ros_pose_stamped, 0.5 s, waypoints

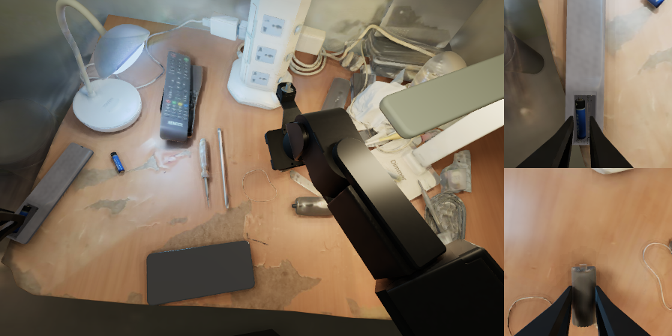R 611 -179 28, 28 4 -96, 16 -99 1, 23. L 524 271 34, 37 -22 -90, -47 -88 2, 16. Camera 399 -29 480, 38 -17 -91, -13 -98 13
right_pose: {position: {x: 0.6107, y: -0.1794, z: 0.0276}, orientation: {x: -0.987, y: -0.078, z: -0.144, w: 0.008}}
right_gripper: {position: 0.0230}
left_pose: {position: {x: 0.5239, y: 0.2709, z: 0.0340}, orientation: {x: 0.948, y: -0.232, z: 0.211, w: 0.063}}
left_gripper: {position: 0.0162}

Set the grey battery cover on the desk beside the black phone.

right_pose: {position: {x: 0.5411, y: 0.0176, z: 0.0568}, orientation: {x: -0.983, y: -0.080, z: -0.162, w: 0.015}}
right_gripper: {position: 0.0209}
left_pose: {position: {x: 0.5241, y: 0.2707, z: 0.0340}, orientation: {x: 0.947, y: -0.232, z: 0.211, w: 0.063}}
left_gripper: {position: 0.0163}
